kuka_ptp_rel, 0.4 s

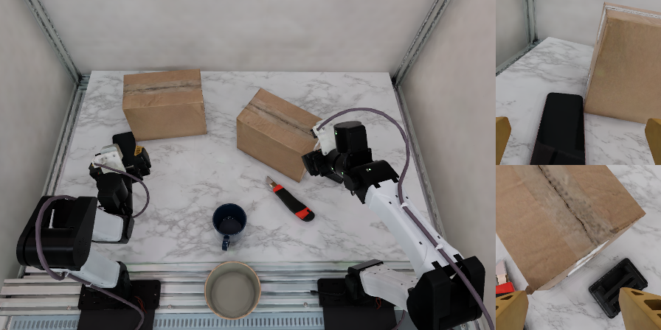R joints 18 66 51 -30 1 -12, 324 -213 186, 68 18 -71, 40 -90 16, 63. L joints -1 89 10 71 -14 -9, 356 332 120, 97 20 -16, 23 -96 14, 93. Camera -157 6 973, 49 -3 -87, -1 -100 3

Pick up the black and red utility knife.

R: PTP_REL {A1 3.55, A2 4.91, A3 -1.22, A4 -4.38, A5 -1.05, A6 -1.02}
R: GRIP(62.0)
